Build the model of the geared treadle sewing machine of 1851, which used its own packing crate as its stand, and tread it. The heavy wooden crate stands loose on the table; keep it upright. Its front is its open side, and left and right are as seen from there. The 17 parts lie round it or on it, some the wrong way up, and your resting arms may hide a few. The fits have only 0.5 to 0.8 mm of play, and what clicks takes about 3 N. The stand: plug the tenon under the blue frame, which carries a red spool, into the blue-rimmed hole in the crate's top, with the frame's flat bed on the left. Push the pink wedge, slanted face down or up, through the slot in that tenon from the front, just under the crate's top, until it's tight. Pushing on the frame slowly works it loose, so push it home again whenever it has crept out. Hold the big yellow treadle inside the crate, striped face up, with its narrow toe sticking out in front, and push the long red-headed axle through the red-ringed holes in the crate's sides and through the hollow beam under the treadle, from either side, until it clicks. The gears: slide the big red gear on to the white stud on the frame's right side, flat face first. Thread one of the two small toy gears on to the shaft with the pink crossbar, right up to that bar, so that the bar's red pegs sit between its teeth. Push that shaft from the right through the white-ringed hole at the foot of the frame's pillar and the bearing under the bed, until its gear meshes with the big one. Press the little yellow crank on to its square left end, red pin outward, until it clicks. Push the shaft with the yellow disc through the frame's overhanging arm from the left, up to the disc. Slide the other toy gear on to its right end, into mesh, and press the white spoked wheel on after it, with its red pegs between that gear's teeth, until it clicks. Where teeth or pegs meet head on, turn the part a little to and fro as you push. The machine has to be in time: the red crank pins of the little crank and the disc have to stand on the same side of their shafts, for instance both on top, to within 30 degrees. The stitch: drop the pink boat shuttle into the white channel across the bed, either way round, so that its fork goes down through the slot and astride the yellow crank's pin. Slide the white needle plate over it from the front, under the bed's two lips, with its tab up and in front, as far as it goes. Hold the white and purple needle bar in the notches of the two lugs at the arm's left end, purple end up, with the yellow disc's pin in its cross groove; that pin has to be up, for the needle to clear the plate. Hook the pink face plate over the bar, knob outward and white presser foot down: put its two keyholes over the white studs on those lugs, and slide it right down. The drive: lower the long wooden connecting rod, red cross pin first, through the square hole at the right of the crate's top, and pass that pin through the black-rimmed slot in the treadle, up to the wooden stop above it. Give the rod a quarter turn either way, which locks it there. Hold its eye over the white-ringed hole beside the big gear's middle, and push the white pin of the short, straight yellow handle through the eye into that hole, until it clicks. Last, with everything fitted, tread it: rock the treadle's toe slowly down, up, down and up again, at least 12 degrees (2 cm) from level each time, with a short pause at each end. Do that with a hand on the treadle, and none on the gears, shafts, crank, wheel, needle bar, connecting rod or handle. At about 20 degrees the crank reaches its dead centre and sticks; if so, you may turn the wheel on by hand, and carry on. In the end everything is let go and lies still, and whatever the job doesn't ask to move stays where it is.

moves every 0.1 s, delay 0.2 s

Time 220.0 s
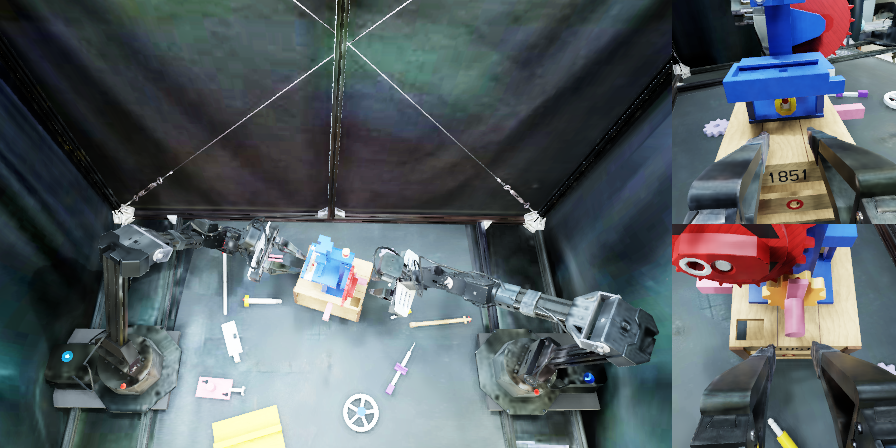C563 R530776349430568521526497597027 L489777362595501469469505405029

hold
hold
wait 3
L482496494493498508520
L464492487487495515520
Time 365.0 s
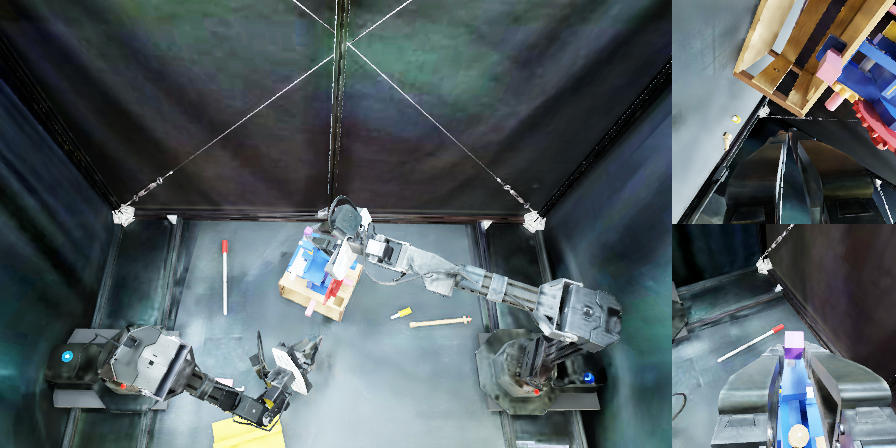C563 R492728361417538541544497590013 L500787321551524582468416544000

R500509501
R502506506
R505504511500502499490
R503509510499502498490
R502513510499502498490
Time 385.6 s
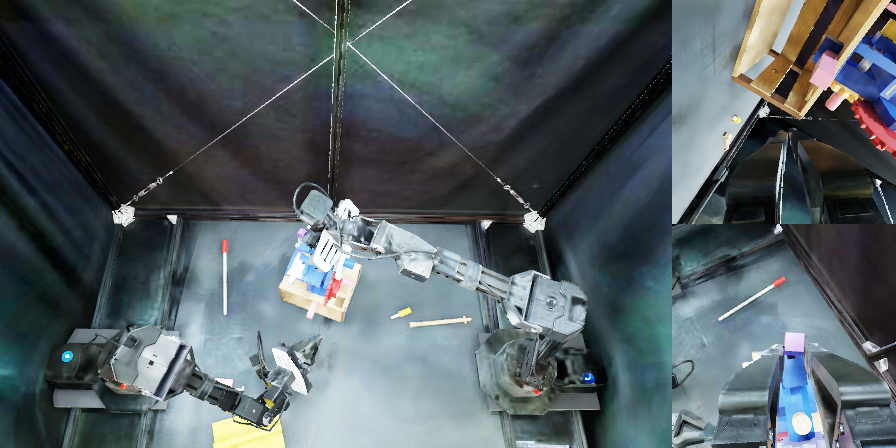C563 R489731361434567534545499589013 L500787321551524582468416544000

R490493505
R489492505
R491490504
R494491503
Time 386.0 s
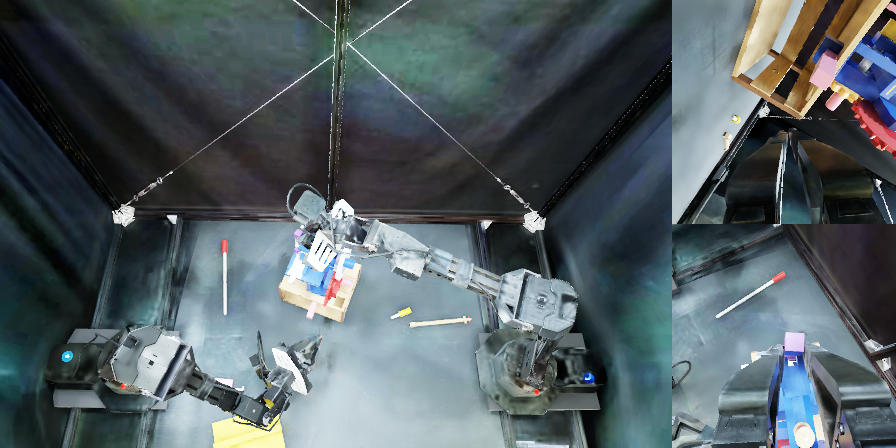C563 R487734362436569533545499589013 L500787321551524582468416544000

R496491502
R496492502
R496492502
R497491502502500503490
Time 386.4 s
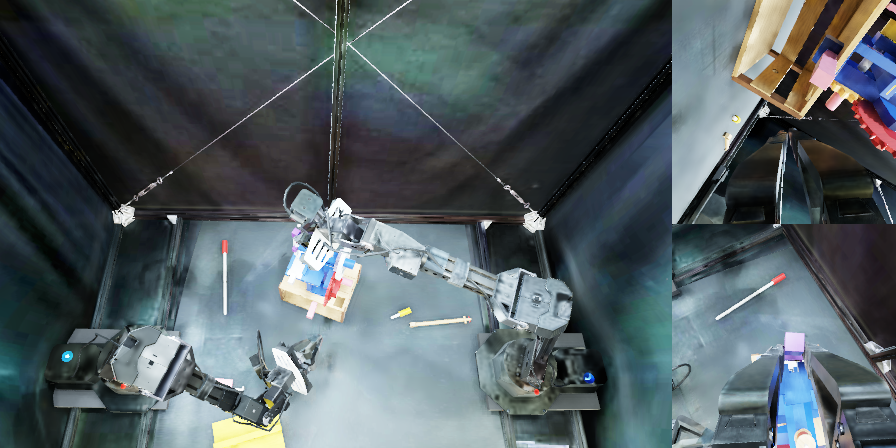C563 R486734362436569533545499589013 L500787321551524582468416544000

R498493501
R498495501
R499497500
R499496500
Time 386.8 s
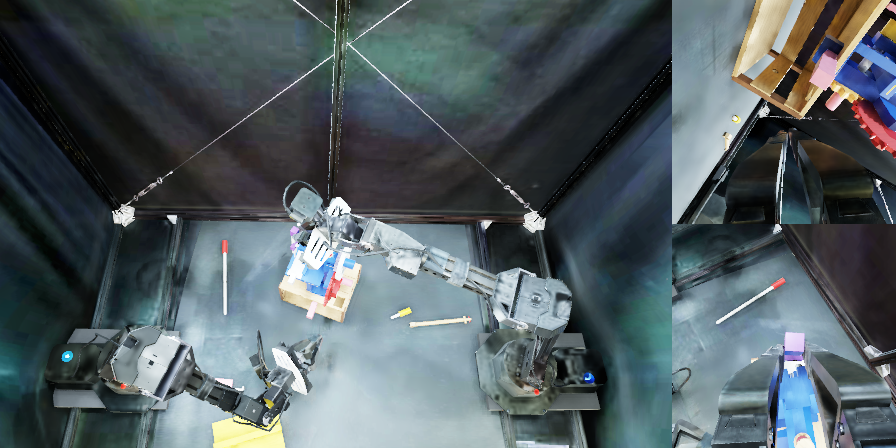C563 R485733363435568534545498589013 L500787321551524582468416544000

R500497499
hold
hold
hold
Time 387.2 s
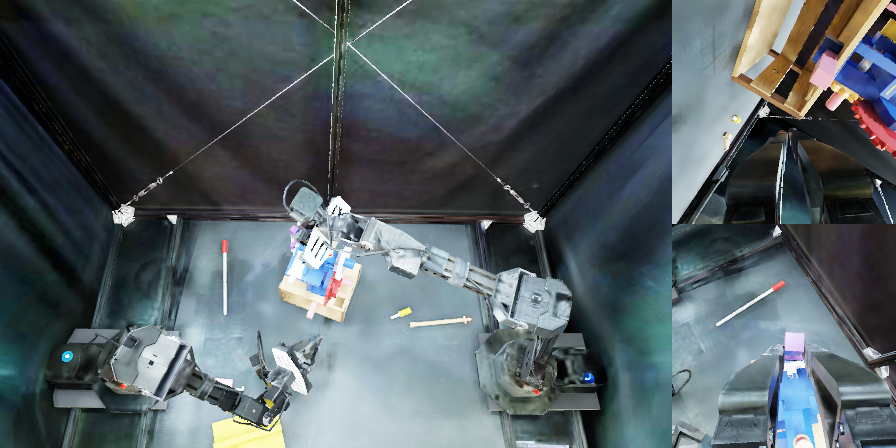C563 R485732363434567535545498589013 L500787321551524582468416544000

R501501499498498496490
R501502499498497493490
R501503499497496491490
R501503499497495491490
R503503500498497494490
R504503501499499496490
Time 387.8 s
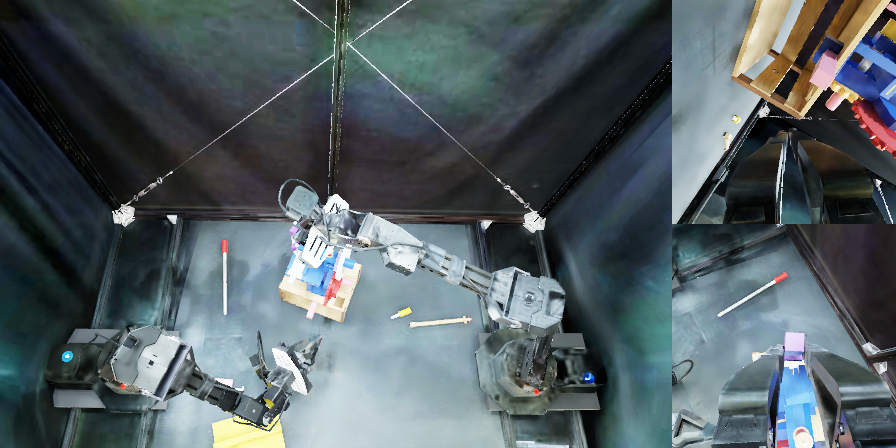C563 R485731362438572531542497591013 L500787321551524582468416544000

R503503501
R502503502
R501503502
R501503502
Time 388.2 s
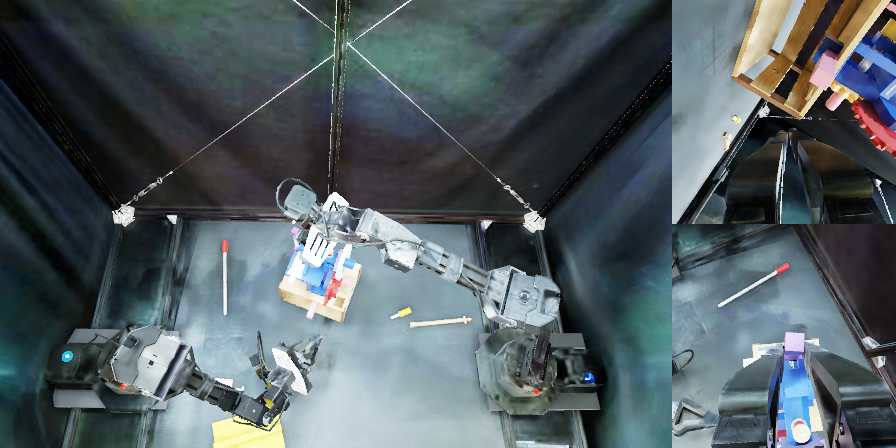C563 R486731361440575529541497591013 L500787321551524582468416544000

R501503502
R501503502
R501503502
R500503501
R500502500
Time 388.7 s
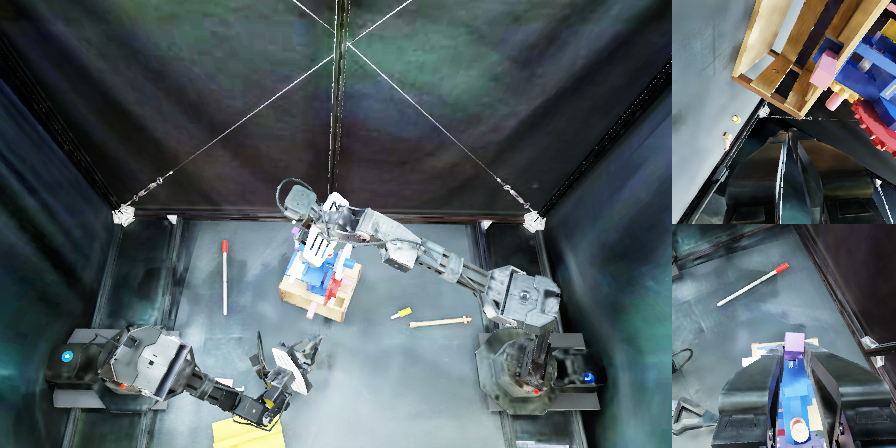C563 R487731362440575529540497592013 L500787321551524582468416544000

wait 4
R500502499
R500501499
R499500498
R499500498
R499500498
R499500498
R500499497
R499500497
hold
hold
hold
R501497497
R501497495499499501490
R500497496
R500497498
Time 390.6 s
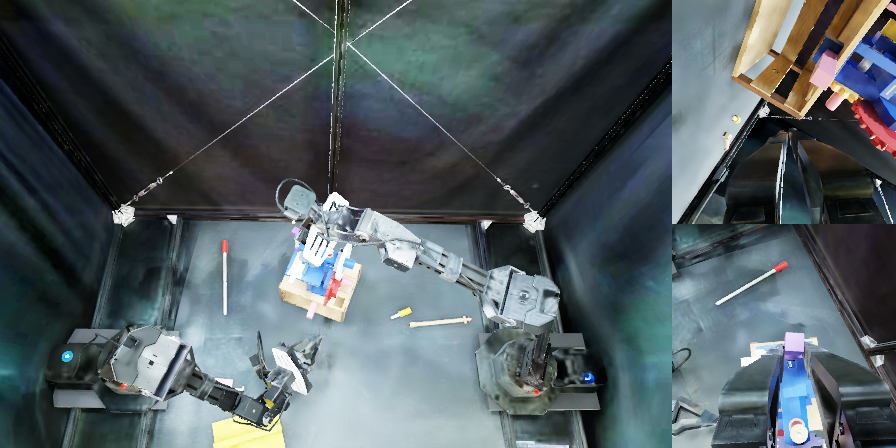C563 R486731362441575529540497591013 L500787321551524582468416544000

R501497499
R501497500
R501497500
R501497500
R501497500
R502497500
R502497500
R501498499
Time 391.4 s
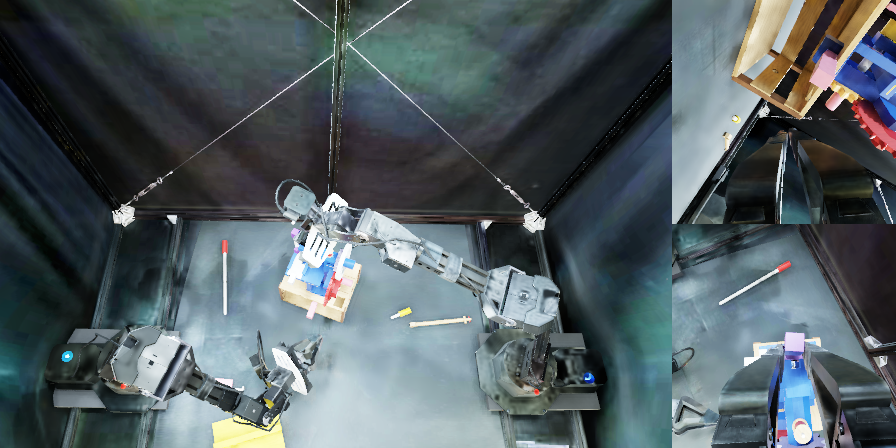C563 R486731361440575528540498592013 L500787321551524582468416544000

R501496500
R501497500
hold
hold
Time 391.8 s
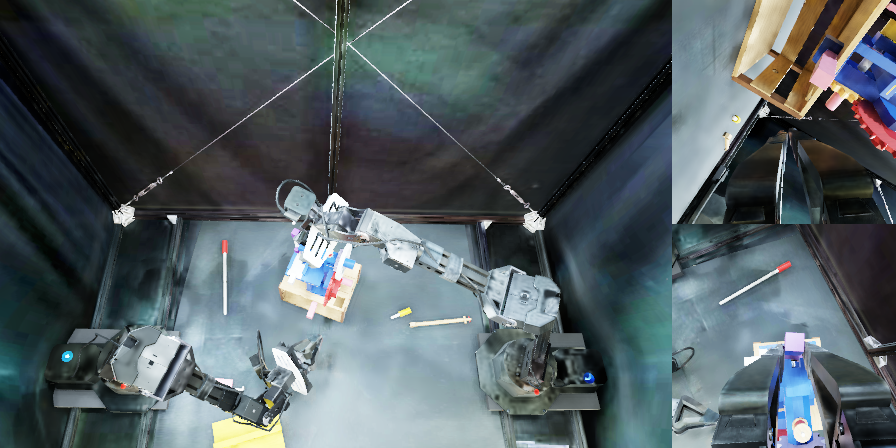C563 R486731361440575528539497592013 L500787321551524582468416544000

hold
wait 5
R501500501501501500490
R502500502
R502498500
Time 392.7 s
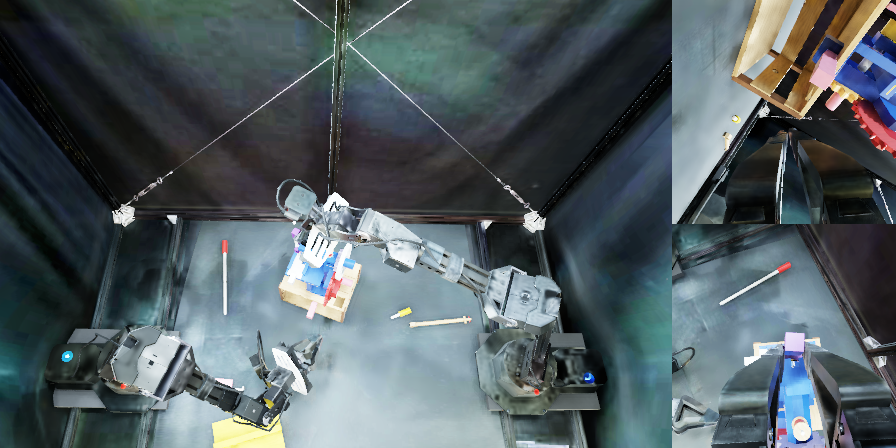C563 R486731361440575528539497592013 L500787321551524582468416544000

R502499499
hold
hold
hold
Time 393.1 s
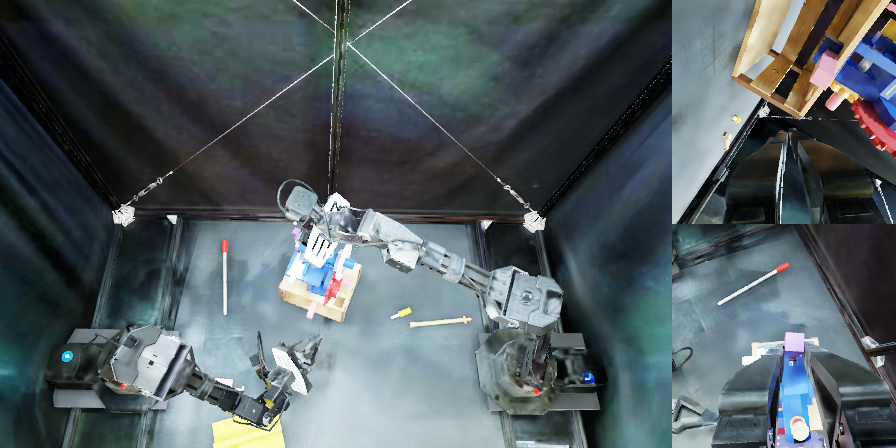C563 R487731361440575529540497592013 L500787321551524582468416544000

hold
R502499504499502500490
R503501507
R504501509499503500490
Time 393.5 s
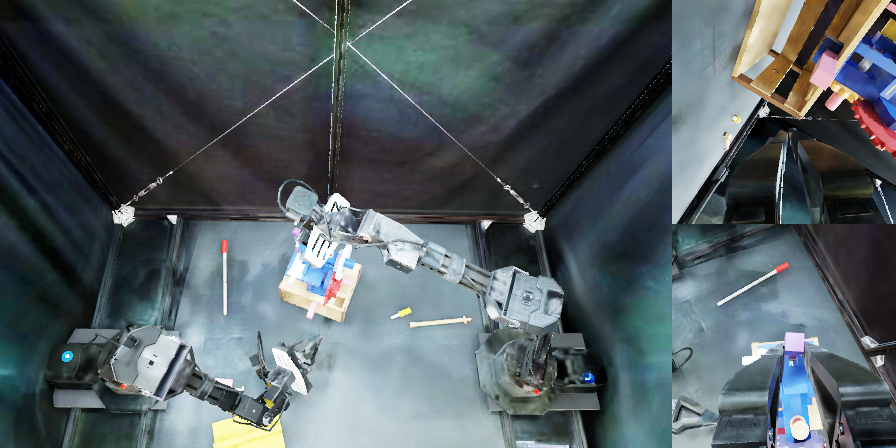C563 R487731361440574529540497592013 L500787321551524582468416544000

R504502508
R505503507500501498490
R502502503
R499501501501499499490
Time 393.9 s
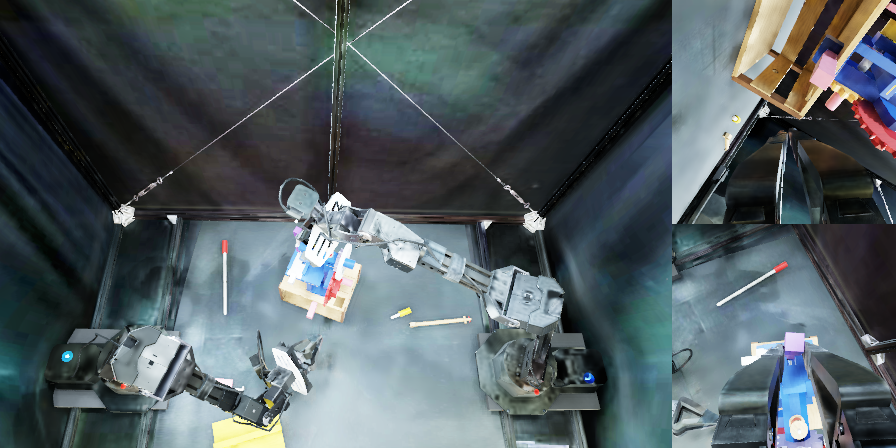C563 R488731362440575529541498591013 L500787321551524582468416544000

R497499500
R497499499
R498499501
R498500502
R498500501
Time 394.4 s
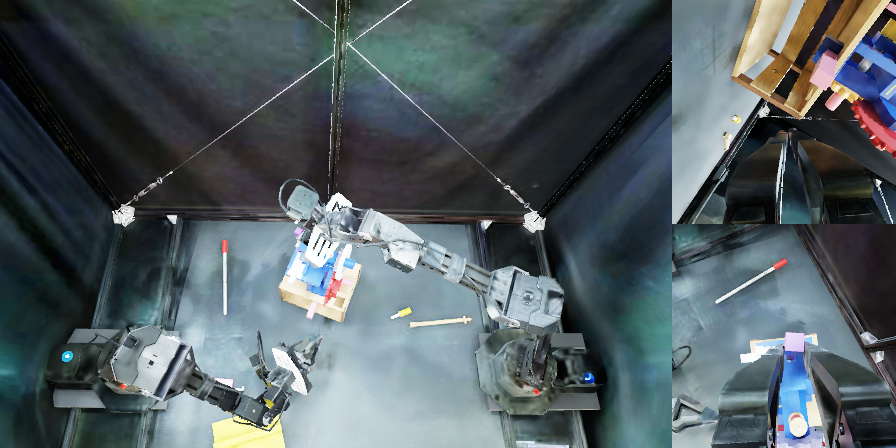C563 R488731361441575529541497591013 L500787321551524582468416544000

R498499501
R498499501
R498500501
R498500502
R500498500500499502490
R502498497500499503490
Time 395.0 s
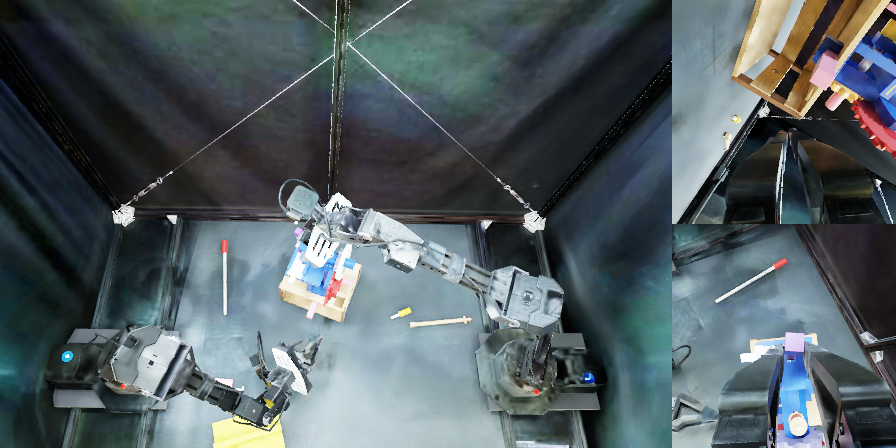C563 R488731361441576529541497591013 L500787321551524582468416544000

R503499496
R505500496499499502490
R504500497
R505501498500499501490
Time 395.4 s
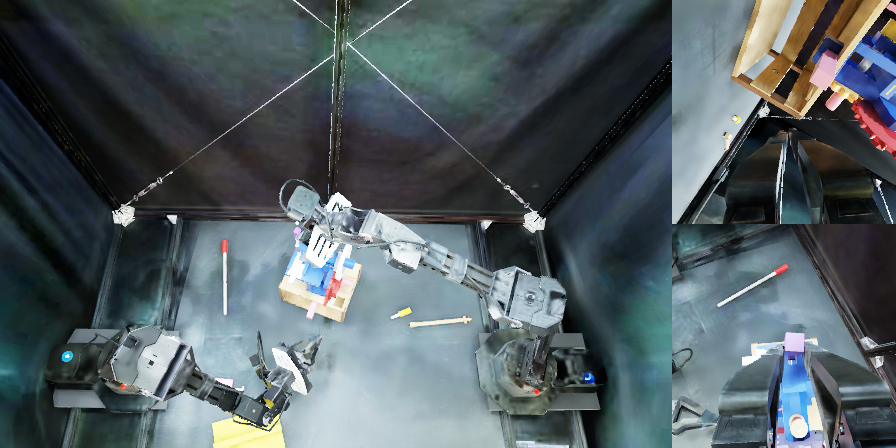C563 R487730361439574529540497592013 L500787321551524582468416544000

R506502499500499501490
R506501499500498502490
R506501499500497502490
R504501501500496501490
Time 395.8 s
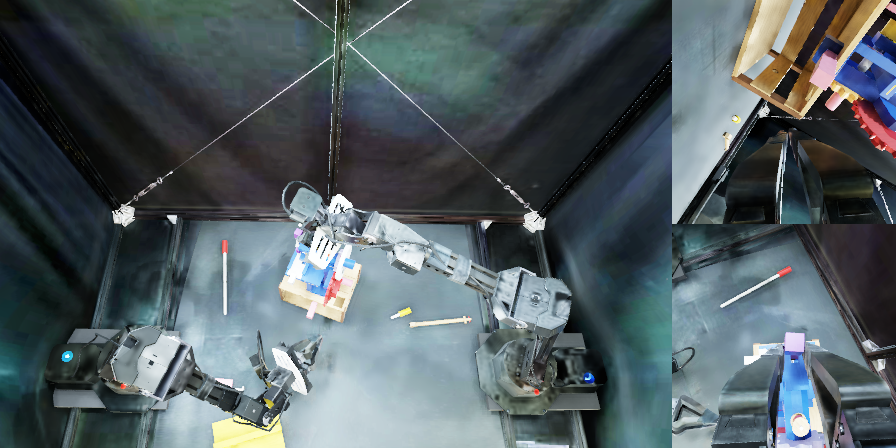C563 R488730360437572528538497592013 L500787321551524582468416544000

R503503502500495500490
R503504502
R503504501
R502503500
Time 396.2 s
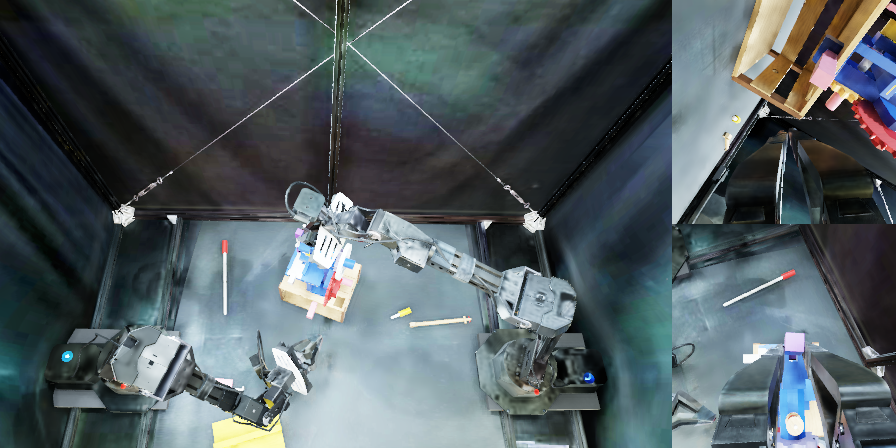C563 R488730361434571526533496594013 L500787321551524582468416544000

R501502499
R502502499
R502502500
R502502500
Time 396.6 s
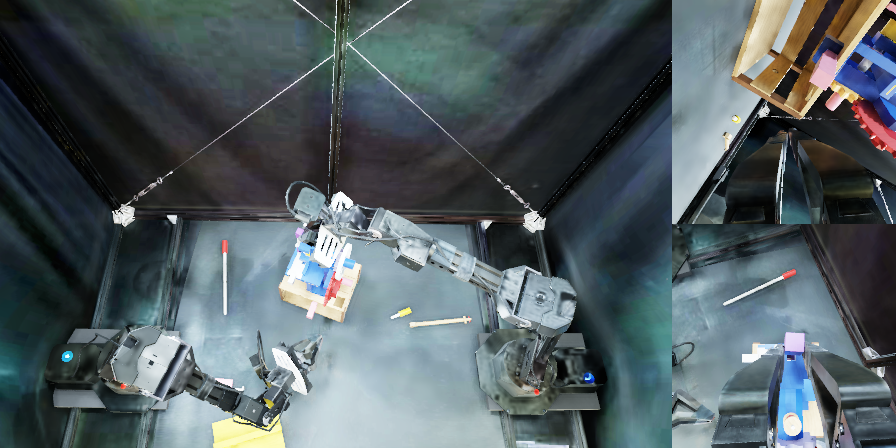C563 R488730361434571525532497595013 L500787321551524582468416544000

R501502500
hold
R501502500
hold
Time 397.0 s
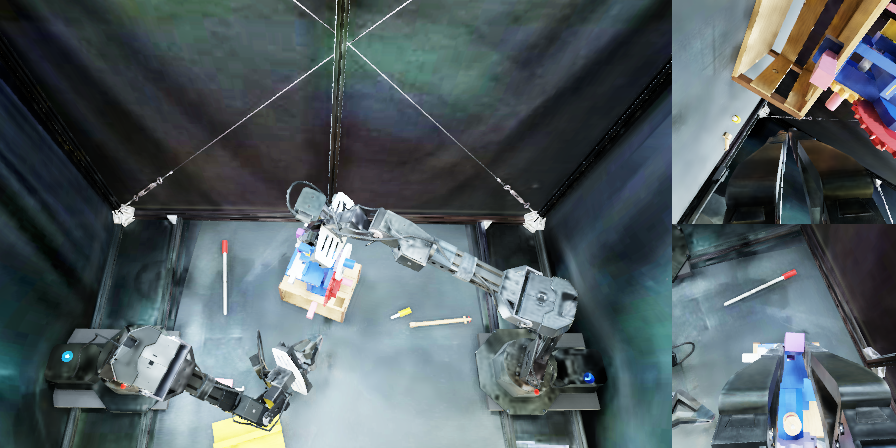C563 R489731361434571525532497595013 L500787321551524582468416544000

hold
hold
hold
hold
R498501501
R497503503
R499502502
R500501502
R500501502
R500501502
R500500502
hold
hold
hold
R499500502
R499500502
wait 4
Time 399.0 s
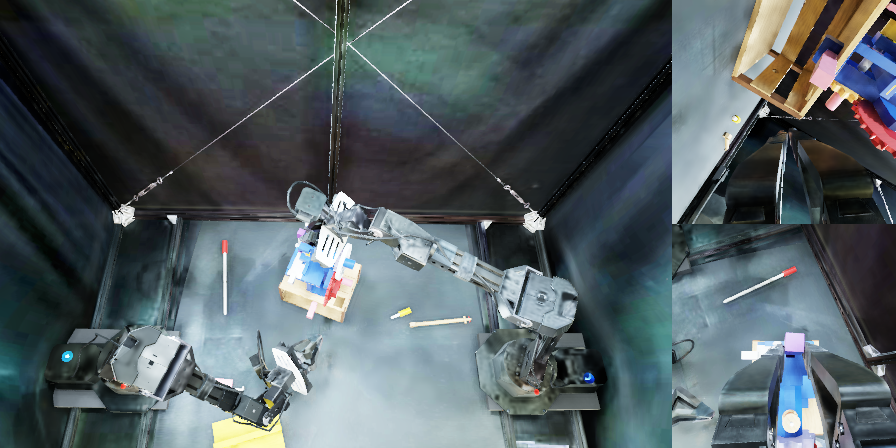C563 R489731361435572524532497595013 L500787321551524582468416544000

hold
hold
hold
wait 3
R499500497
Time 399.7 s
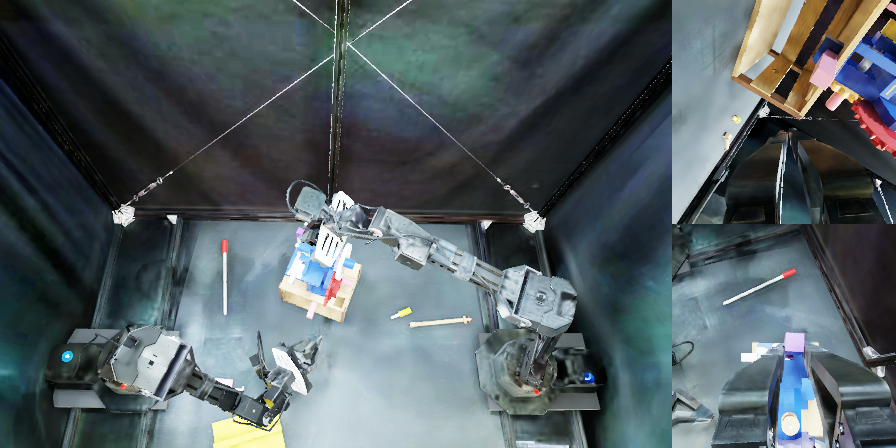C563 R489731361434571525532497595013 L500787321551524582468416544000

R499500497
R499500497
R497500498499496499490
R495500499499493499490
R495501501499492498490
R496501503498492498490
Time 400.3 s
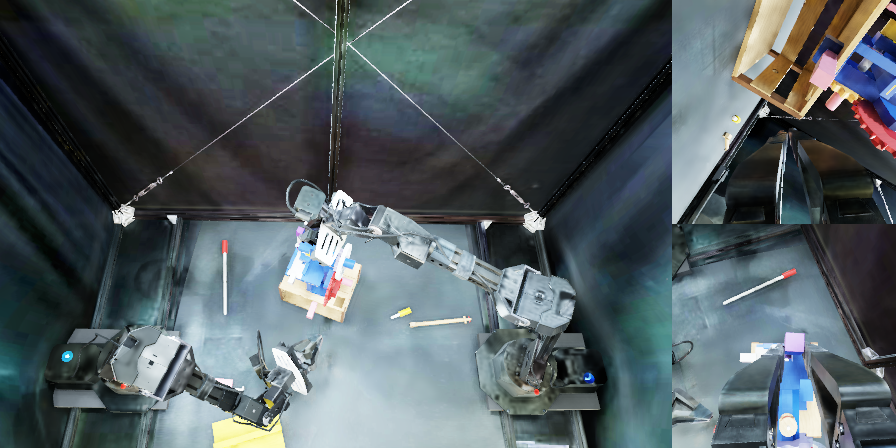C563 R488731361434571523530497595013 L500787321551524582468416544000

R498500503498490499490
R499500502499489500490
R500500502499488500490
R500499500498488500490
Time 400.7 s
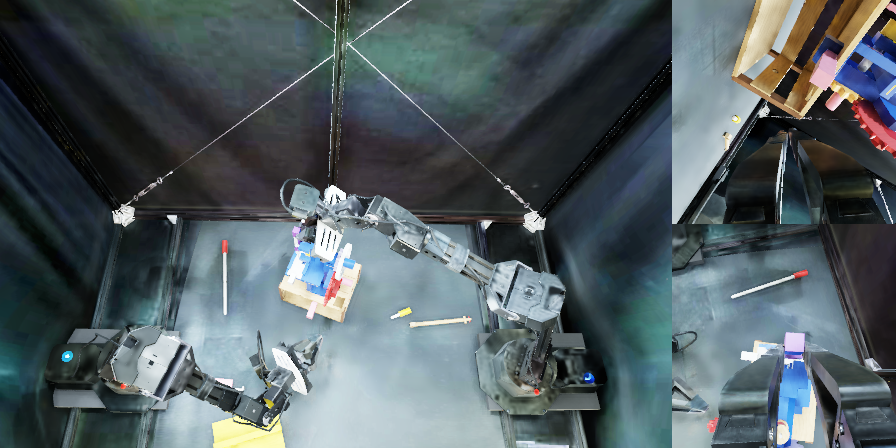C563 R487731362433573515518497598013 L500787321551524582468416544000

R500499495498493500490
R501498492
R501498490
R501497490499500501490
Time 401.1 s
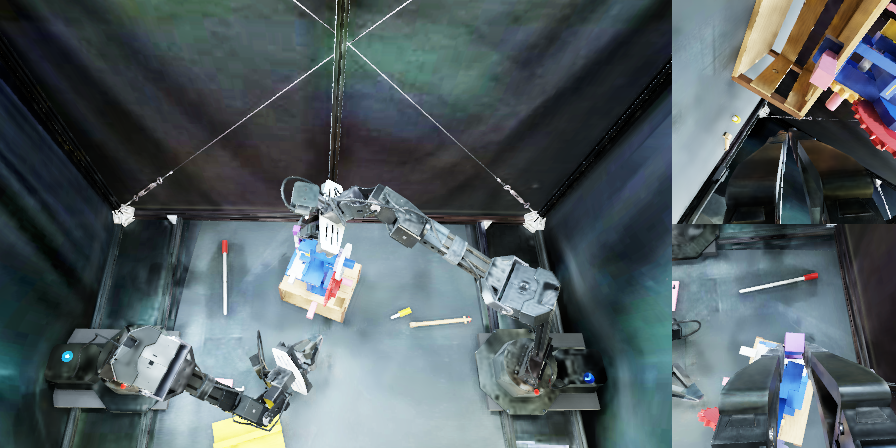C563 R487731363432573507507498600013 L500787321551524582468416544000

R502497491499501501490
R504496491499502501490
R505494495500503501490
R506494499
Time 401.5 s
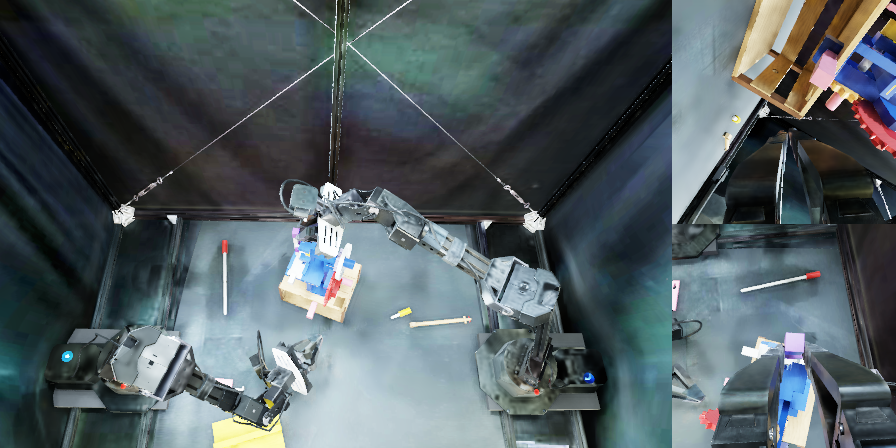C563 R486732362432573507508498600013 L500787321551524582468416544000

R505494499500502501490
R505493498
R504493496
R504492496
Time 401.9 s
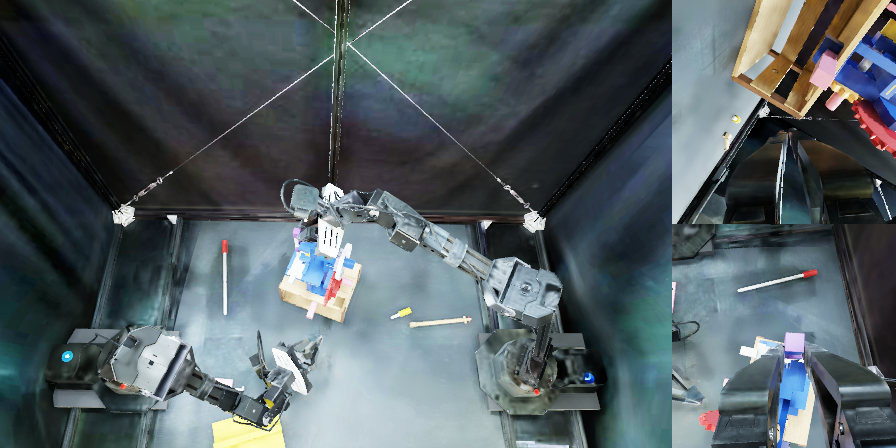C563 R487733362433573509511498599013 L500787321551524582468416544000

R504491496
R503494496
R502497497
hold
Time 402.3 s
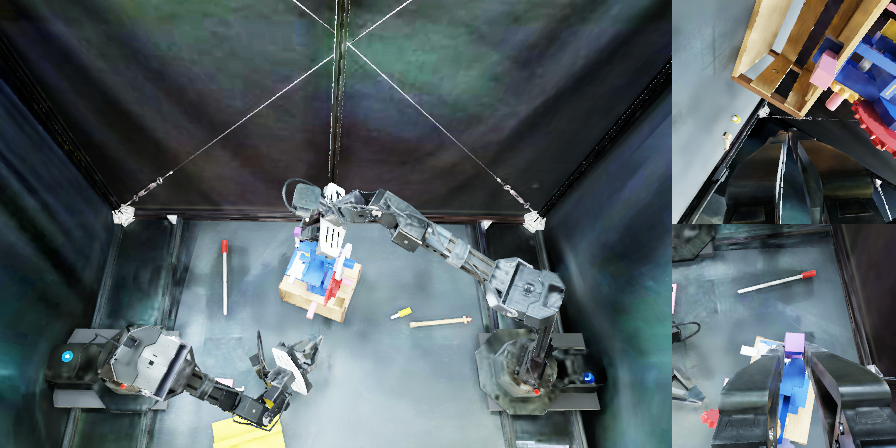C563 R487731362432573509511498599013 L500787321551524582468416544000

hold
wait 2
R501501499
R502501499
R502501499
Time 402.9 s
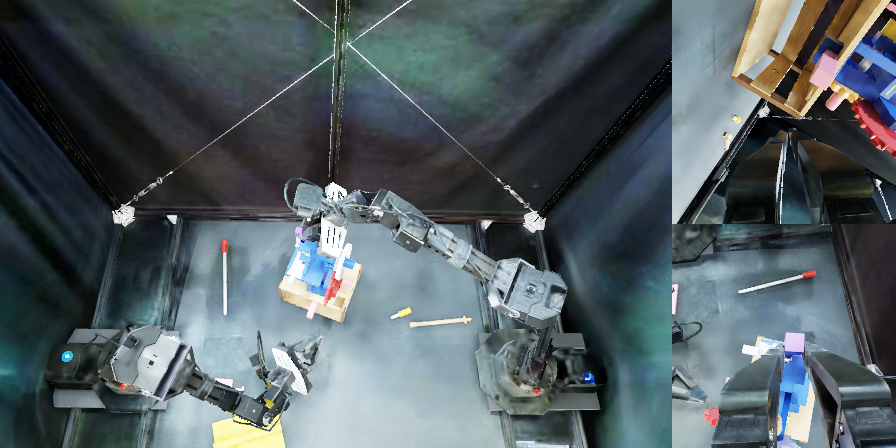C563 R488731362432573509511498599013 L500787321551524582468416544000

R501499499
R501500499500501500490
hold
hold
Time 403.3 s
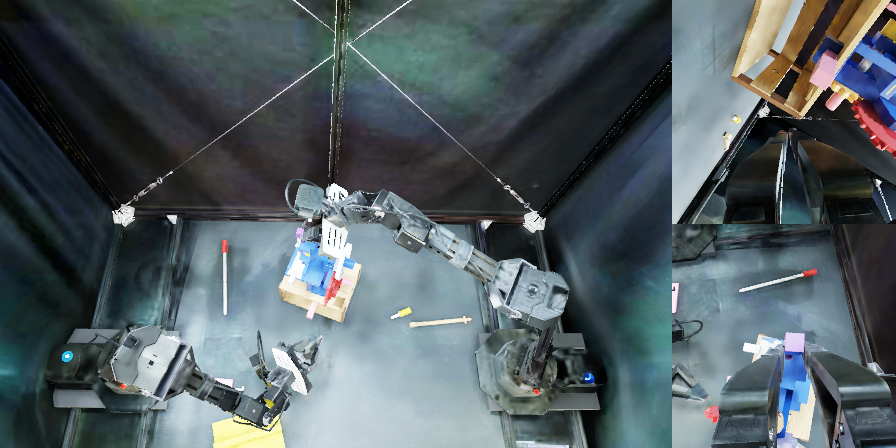C563 R489731361432573509512498599013 L500787321551524582468416544000

R500500498
hold
R500500498
hold
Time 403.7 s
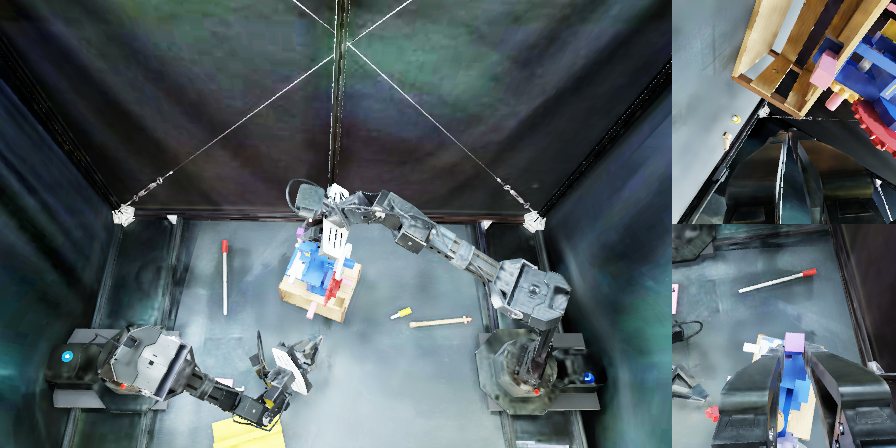C563 R489731361432573510513499599013 L500787321551524582468416544000

R500500498500501500490
R500501498
R500500498
R500500497500501500490
R501500498
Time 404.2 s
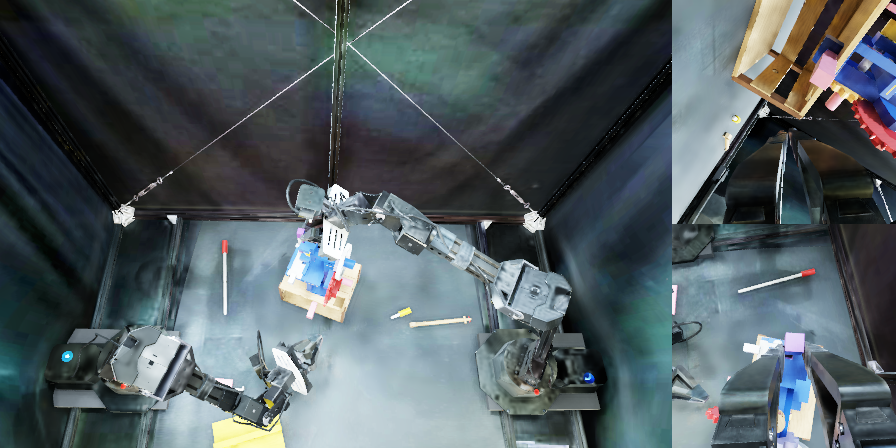C563 R489731361432573511513498599013 L500787321551524582468416544000

R501500498500502500490
R501500498
R501500499500503500490
R500500500500500500490
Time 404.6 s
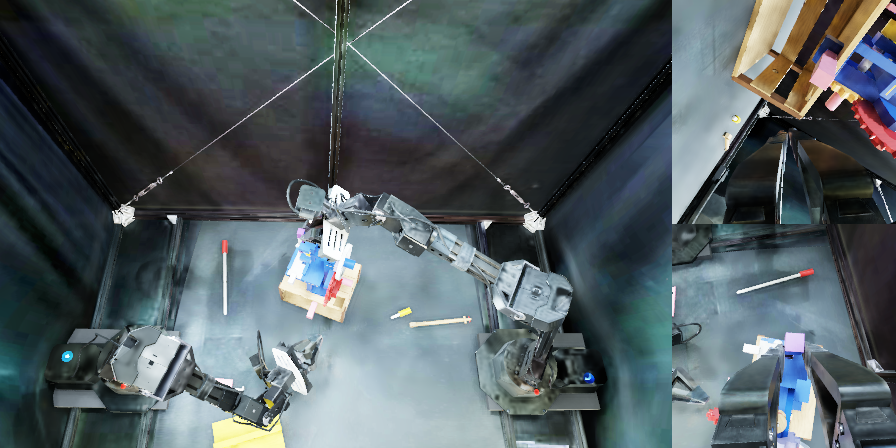C563 R489731361432572512515498599013 L500787321551524582468416544000

R500500500500500500490
hold
hold
hold
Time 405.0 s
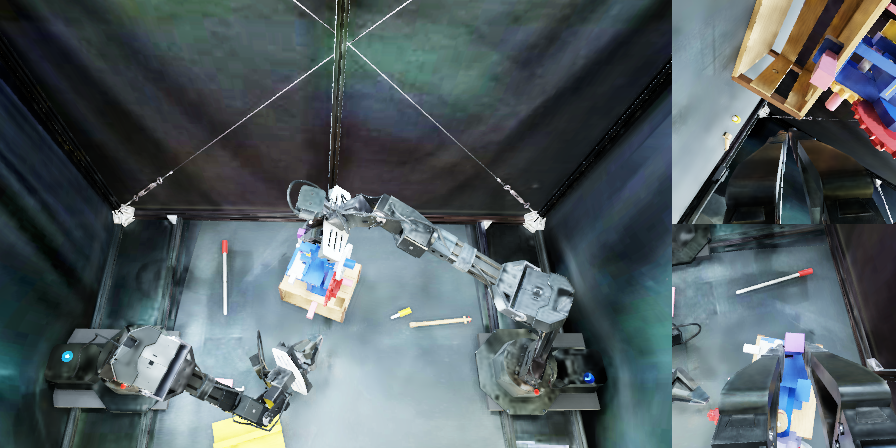C563 R489731361432572513516498599013 L500787321551524582468416544000

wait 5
R500501501500503500490
R501501501501505500490
R501500501501505500490
R501500500501503500490
R501499500501502500490
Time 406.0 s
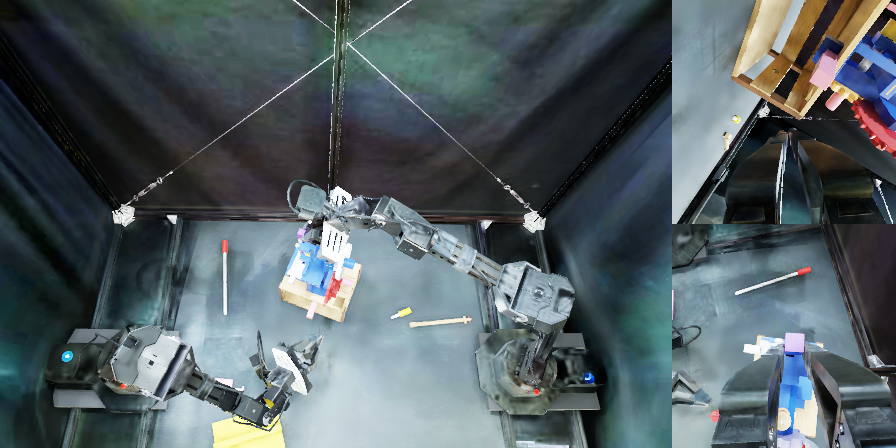C563 R489731361433572515520499598013 L500787321551524582468416544000

R502501501501502499490
R502500500501502499490
R502500500
R502501500501502500490
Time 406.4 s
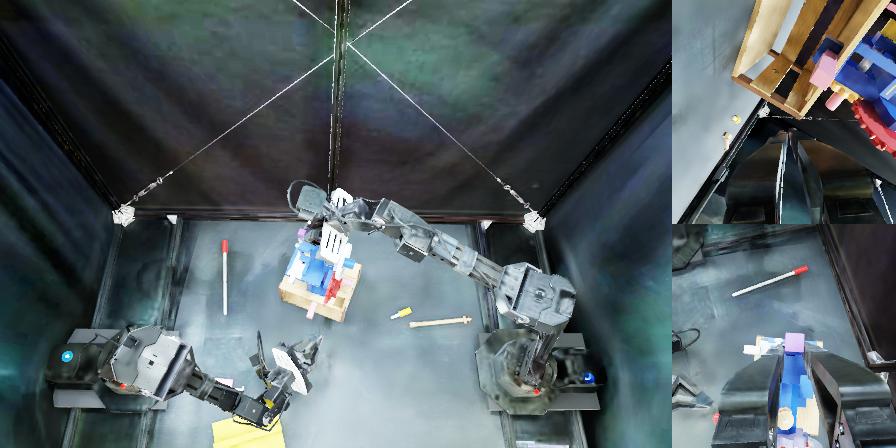C563 R490731361433573517523499597013 L500787321551524582468416544000

hold
R501500501
hold
R501500501
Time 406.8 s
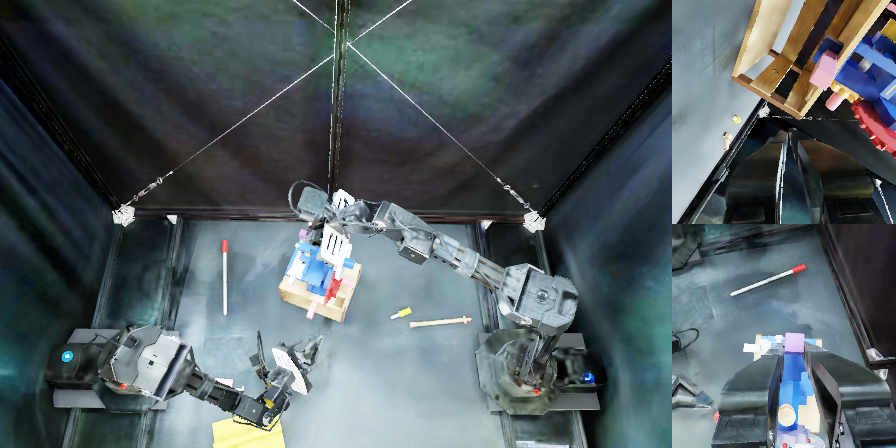C563 R490731360434573518524498597013 L500787321551524582468416544000

R501501501501502500490
hold
hold
hold
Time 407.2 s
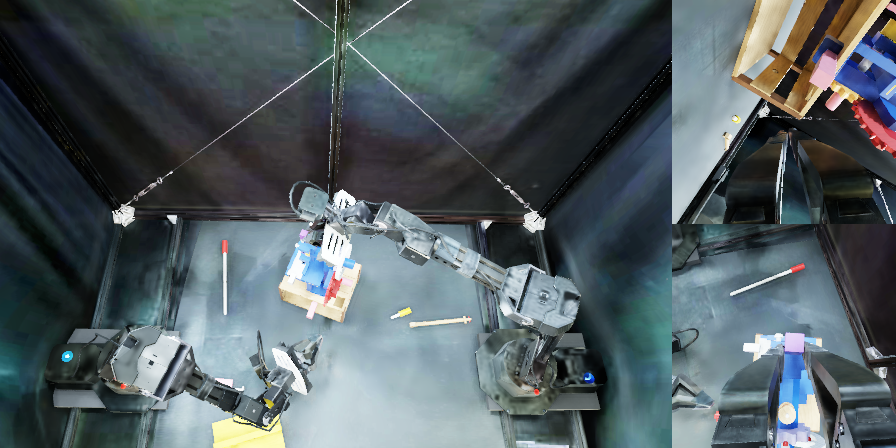C563 R491731360434572519525498597013 L500787321551524582468416544000

hold
hold
hold
hold
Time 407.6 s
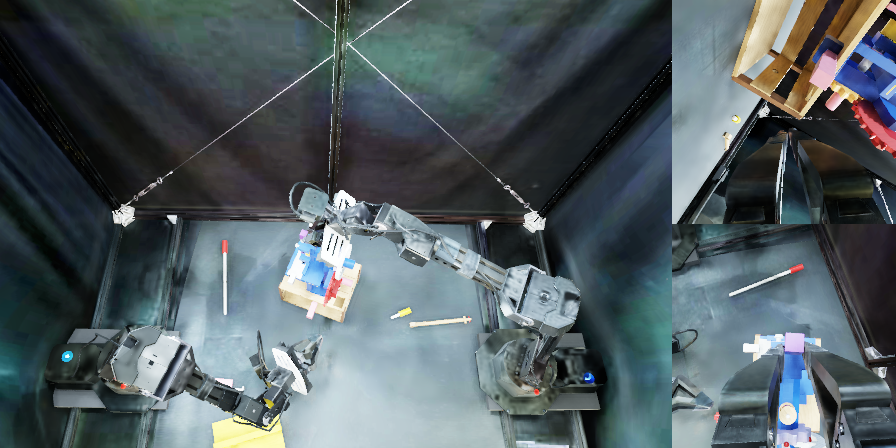C563 R490731360434572520526497597013 L500787321551524582468416544000

hold
R501501501
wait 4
L485498503492492493538
L471496506484484487538
L462494512479476481528
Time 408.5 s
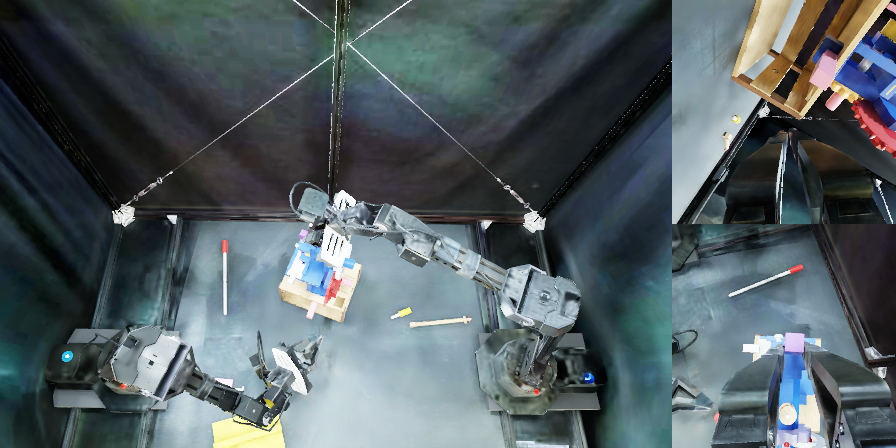C563 R490731360434572520526497597013 L499787321550525583467417545005

L459495518477471478508
L458498516476469478500
L457499514476469477500
L457501510478468477500
